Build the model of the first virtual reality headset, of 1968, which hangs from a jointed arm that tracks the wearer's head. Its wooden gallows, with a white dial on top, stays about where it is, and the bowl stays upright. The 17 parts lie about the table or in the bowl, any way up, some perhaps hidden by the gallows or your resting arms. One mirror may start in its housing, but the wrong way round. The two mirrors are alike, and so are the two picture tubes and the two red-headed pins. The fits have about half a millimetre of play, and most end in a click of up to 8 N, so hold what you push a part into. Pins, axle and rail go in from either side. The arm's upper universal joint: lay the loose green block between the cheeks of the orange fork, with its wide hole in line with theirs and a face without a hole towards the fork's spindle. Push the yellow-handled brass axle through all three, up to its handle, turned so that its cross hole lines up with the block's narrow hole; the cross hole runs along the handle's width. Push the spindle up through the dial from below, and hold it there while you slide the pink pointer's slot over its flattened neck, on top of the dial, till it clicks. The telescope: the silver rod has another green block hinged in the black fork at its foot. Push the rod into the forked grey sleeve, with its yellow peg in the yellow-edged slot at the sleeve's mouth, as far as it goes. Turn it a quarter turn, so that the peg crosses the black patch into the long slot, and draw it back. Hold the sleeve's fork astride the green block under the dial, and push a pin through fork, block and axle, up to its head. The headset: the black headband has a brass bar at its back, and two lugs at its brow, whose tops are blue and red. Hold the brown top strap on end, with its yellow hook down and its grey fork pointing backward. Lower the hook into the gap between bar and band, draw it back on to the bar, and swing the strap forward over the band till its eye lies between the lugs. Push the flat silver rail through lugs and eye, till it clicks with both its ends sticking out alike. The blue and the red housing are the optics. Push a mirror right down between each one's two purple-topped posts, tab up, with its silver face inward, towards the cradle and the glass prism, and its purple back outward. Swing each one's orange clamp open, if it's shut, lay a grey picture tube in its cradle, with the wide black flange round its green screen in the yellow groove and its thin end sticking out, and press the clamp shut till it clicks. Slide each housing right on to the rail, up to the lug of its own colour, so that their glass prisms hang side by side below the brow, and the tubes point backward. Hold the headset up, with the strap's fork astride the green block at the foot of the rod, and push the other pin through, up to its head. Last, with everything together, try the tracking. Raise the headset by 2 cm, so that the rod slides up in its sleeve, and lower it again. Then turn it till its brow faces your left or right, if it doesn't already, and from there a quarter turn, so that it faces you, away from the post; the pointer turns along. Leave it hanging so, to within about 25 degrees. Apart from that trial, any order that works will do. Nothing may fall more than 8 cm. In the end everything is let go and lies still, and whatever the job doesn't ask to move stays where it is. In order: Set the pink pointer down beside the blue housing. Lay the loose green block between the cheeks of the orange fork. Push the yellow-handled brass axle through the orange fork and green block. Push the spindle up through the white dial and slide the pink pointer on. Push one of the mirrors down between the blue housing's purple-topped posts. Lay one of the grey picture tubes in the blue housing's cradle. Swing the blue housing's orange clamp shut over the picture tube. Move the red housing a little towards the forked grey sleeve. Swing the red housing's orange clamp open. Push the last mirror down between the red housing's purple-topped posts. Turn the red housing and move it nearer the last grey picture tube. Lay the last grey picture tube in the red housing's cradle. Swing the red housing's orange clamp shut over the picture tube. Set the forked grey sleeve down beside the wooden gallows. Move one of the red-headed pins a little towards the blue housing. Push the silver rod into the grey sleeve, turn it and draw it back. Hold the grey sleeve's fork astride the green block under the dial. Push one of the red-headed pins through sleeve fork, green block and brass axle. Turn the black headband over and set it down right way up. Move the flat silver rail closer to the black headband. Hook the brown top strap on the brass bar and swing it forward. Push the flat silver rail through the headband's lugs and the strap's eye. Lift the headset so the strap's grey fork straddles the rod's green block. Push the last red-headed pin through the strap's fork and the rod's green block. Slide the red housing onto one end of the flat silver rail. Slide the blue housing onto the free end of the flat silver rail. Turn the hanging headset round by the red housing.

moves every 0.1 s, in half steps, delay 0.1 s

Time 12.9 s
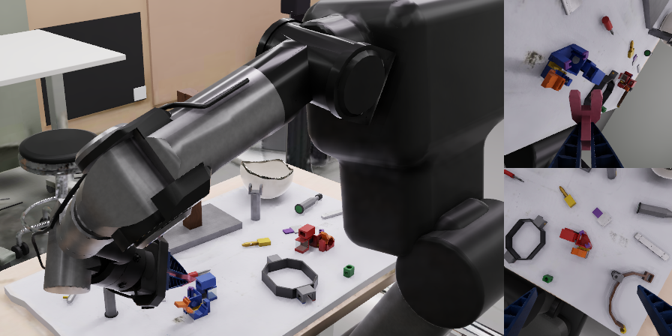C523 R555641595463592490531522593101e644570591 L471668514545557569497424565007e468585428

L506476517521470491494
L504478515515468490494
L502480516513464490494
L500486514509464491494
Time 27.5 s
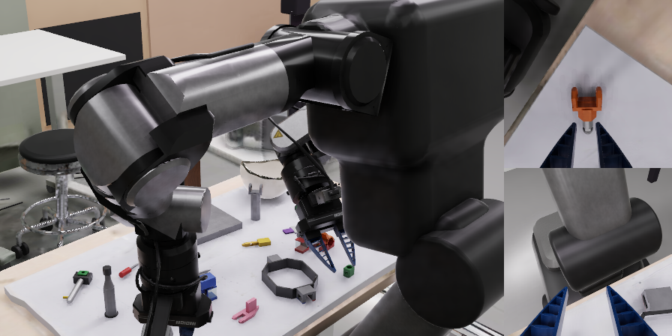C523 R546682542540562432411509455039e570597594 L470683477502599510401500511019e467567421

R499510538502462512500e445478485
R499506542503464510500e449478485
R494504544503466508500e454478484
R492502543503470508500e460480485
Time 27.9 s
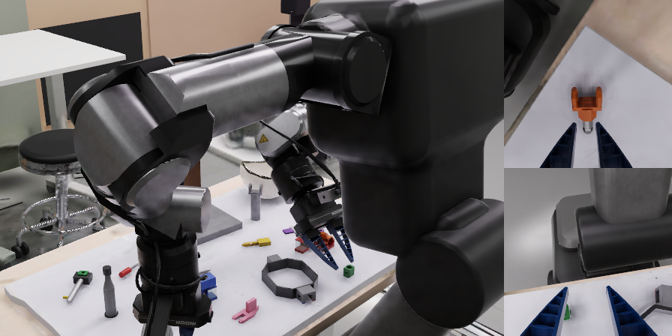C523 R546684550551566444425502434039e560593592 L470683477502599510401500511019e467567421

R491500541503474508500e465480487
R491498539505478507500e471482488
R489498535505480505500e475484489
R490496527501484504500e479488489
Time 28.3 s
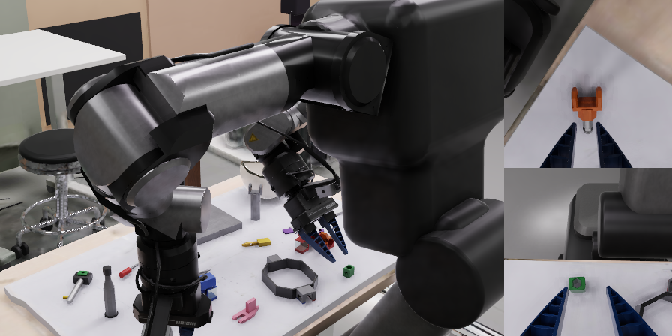C523 R545684556555569453435501424039e555590590 L470683477502599510401500511019e467567421

R492496519501488504500e485490492
R496498514502492502500e492494497
R498498504e494498497
hold
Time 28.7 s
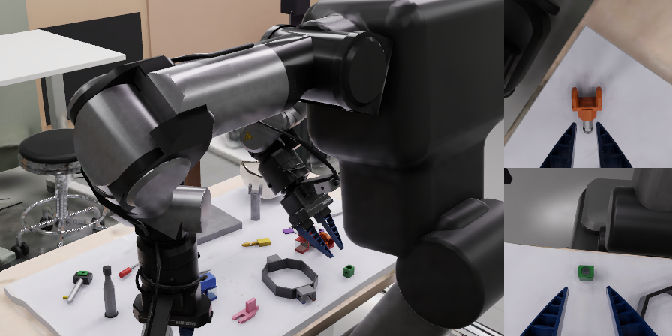C523 R544683560557571458440500420039e552589588 L470683477502599510401500511019e467567421

hold
hold
hold
R504508497500502500500 L500508502500500502520
R509516493 L499516504500500502521
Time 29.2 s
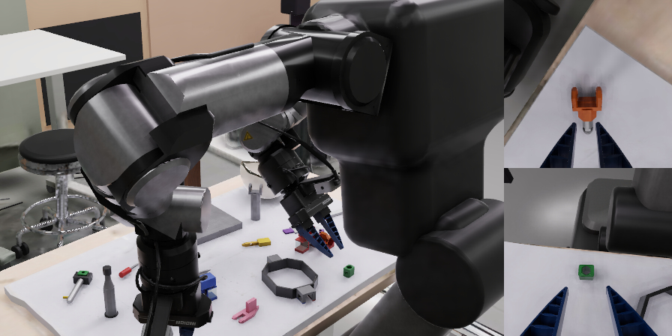C523 R543684560556571458440500420039e552589588 L469683478501600510401500511027e467568421

R513518492500504500500 L501520506500500500512
R513518494 L501520504
R513516496500504498500 L499516506
R511514495 L499514506
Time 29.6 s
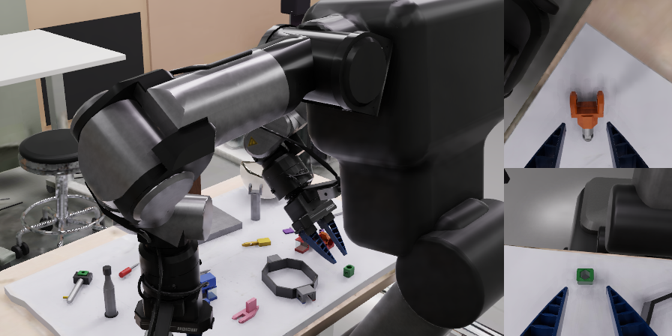C523 R545687558556571457439500421039e553590588 L470687478501600510401500511039e468572421

R507512495 L499510506
R507510495 L499508504
R508510497 L498508502
R509510495500502500500e514512504 L498508502
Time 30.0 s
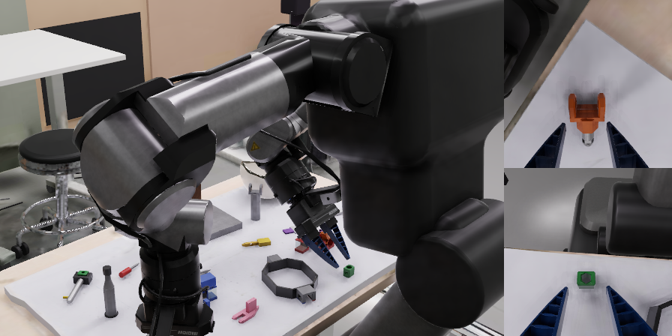C523 R547688558556570456438500421039e554592588 L470689479501600510401500511039e468574422

R506510497e514512504 L499508504
R505508493 L499508504
R505508495 L500508502
R505506495 L498506502
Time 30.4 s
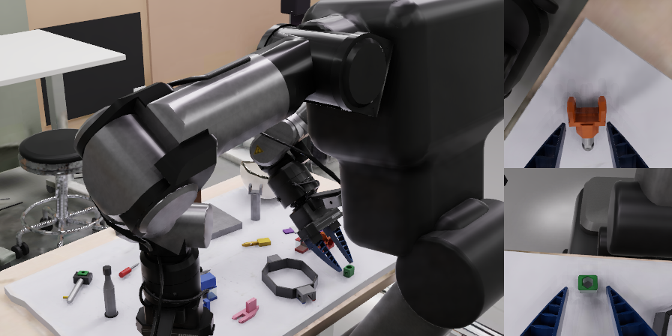C523 R548690557556570456438500422039e556593588 L470691479501600510401500511039e469576422

R505506495 L500508502
R504508497 L500508502
R506510497 L500508502
R506510497 L498508502
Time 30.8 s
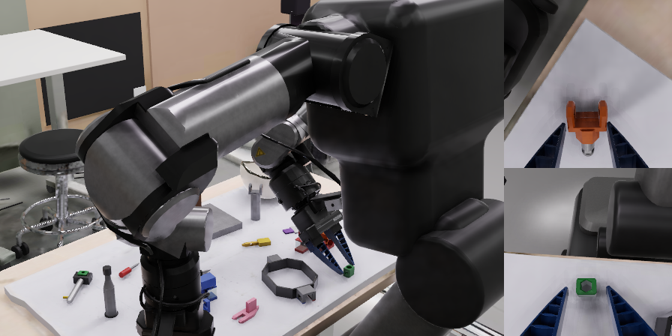C523 R549692556555571456437500422039e556594588 L470692479501600510401500511039e469578422

R507508495 L499508504
R507508495 L499508504
R507506495 L500506502
R504504499500502500462 L498502500498500500461
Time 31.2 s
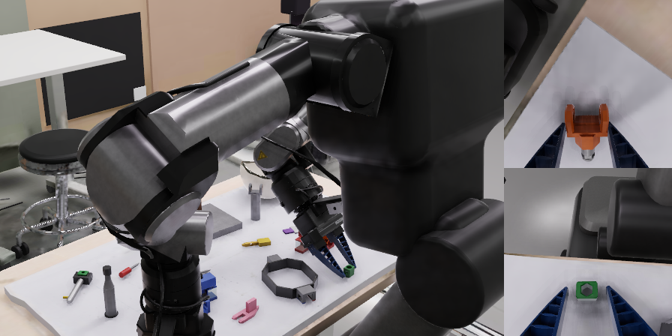C523 R550693555555571456437500422039e556595588 L470694480501600510401500511039e469579422

R502502500500502500462 L500500502500500500461
R500502500500502500476 L500500502500502500475
R500502500500500500482 L500500500500502500479
R500500500500500500482 L500500500500500500479
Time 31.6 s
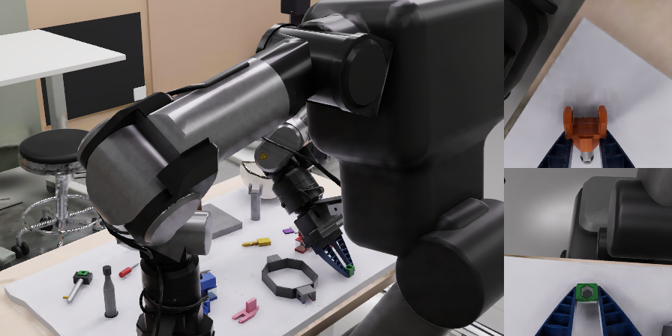C523 R550693555555570455437500422020e557595588 L470694480501600509401500512022e469579423

R500500500500500500482 L500500502500500500479
hold
hold
hold
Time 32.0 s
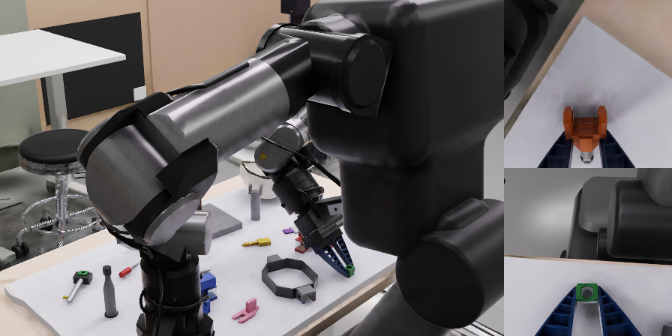C523 R550693555555570455437500422020e557595588 L470694480501600509401500512022e469579423

hold
L500488500
L502476500502502500490
L500470502502504502490
L502470502502504502490
L502470502
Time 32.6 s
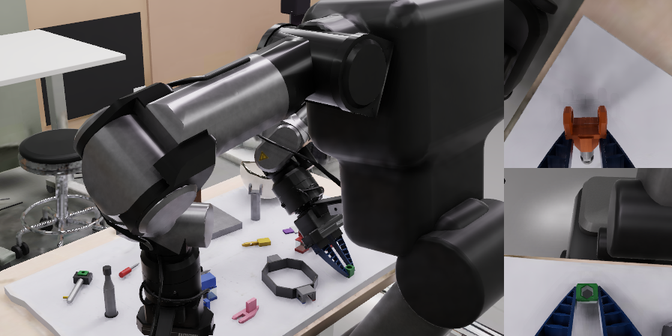C523 R550693555555570455437500422020e557595588 L470689480501600510401500513022e468576422

L505476511508514503490
L510482519514526504490
L510490513510522503490
L513494512510522503490
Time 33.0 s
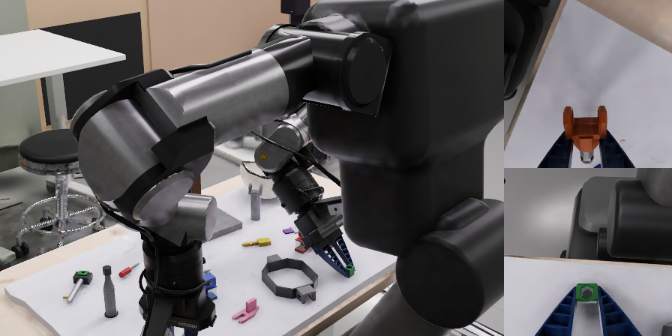C523 R550693555555570455437500422020e557595588 L471685483500599516403496525022e468571421

L515494522513528506490
L512496514510520503490
L514496514510520503490
L514494518511528505490
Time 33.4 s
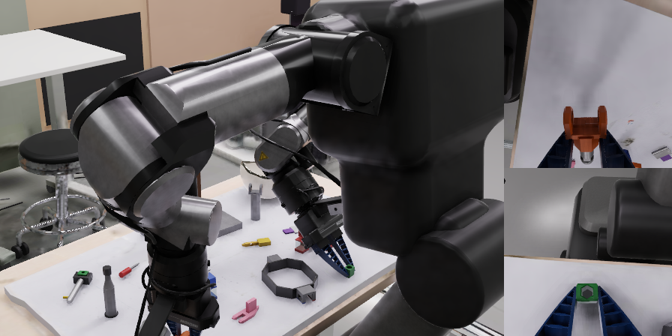C523 R550693555555570455437500422020e557595588 L473684487500597525410490541022e468570421

L513494512510520503490
L510494513509518505490
L514494520513526508490
L514496516509520505490
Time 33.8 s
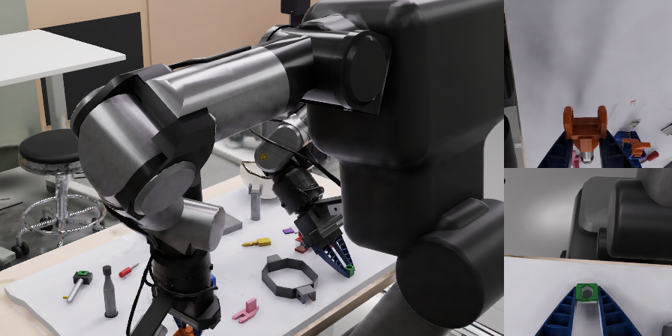C523 R550693555555570455437500422020e557595588 L475683490501595531417483554022e468570420

L512496514509520507490
L516494520513526510490
L516496514509518505490
L514496514509520505490
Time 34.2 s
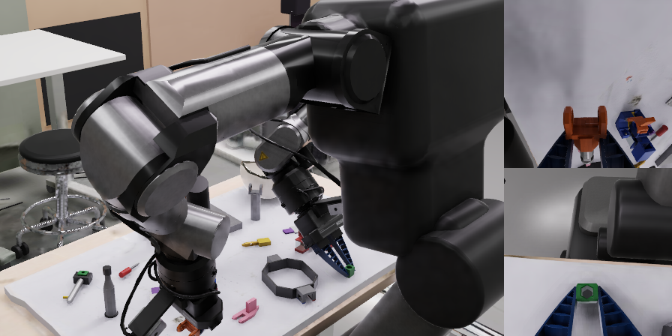C523 R550693555555570455437500422020e557595588 L477682494501592539429473565022e469570420

L517492522515526510490
L510496515509518507490
L510496513509518507490
L511492522515524512490
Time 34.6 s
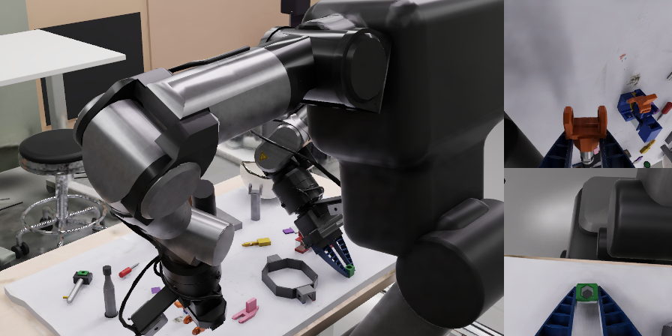C523 R550693555555570455437500422020e557595588 L480680498502589546442463573022e470571419

L510496513511518509490
L510496515511518509490
L511494522514524514490
L510496515509516509490
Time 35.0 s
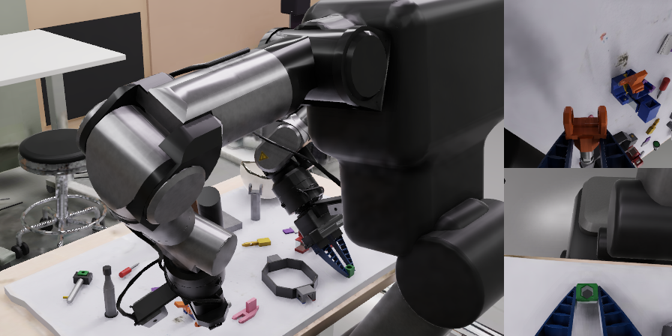C523 R550693555555570455437500422020e557595588 L482679501503585553456453577022e471572418

L508496513509516511490
L511492522514524516490
L510496515511516509490
L508496515511514511490
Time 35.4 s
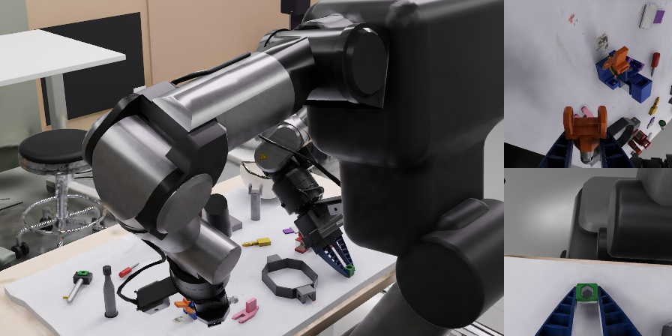C523 R550693555555570455437500422020e557595588 L484678505503580559471444578022e472575417

L511494522514522518490
L510494515511516511490
L508496515511514511490
L512494520514520518490
